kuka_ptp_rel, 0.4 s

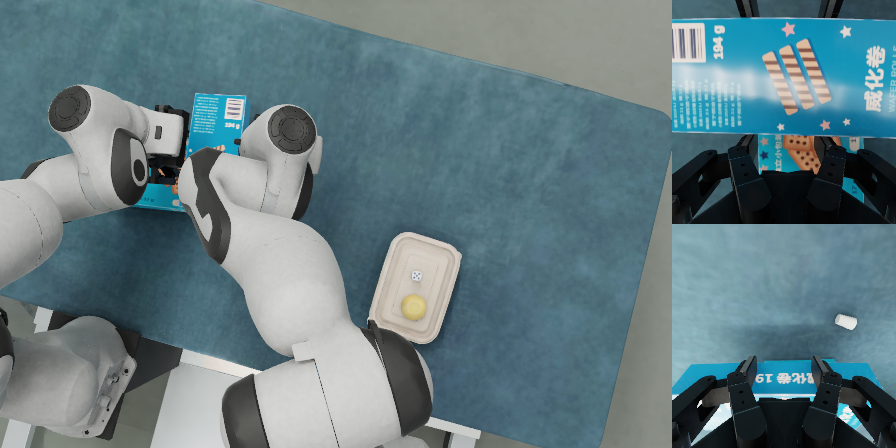R joints 12 11 19 -139 30 153 42, 420 42 105, -5 30 -95, -99 -14 1, 57. L joints 1 0 -11 -156 -39 156 61, 403 163 94, 5 -26 -96, -99 -16 -1, 58. Camera 253 -175 1400, 8 3 -100, 26 -97 -1

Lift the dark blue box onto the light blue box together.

R: PTP_REL {A1 4.97, A2 1.93, A3 1.49, A4 1.78, A5 -2.55, A6 2.14, A7 8.42}
R: GRIP(56.8)
L: PTP_REL {A1 3.89, A2 -3.97, A3 4.36, A4 -4.05, A5 2.11, A6 -2.54, A7 6.18}
L: GRIP(58.5)
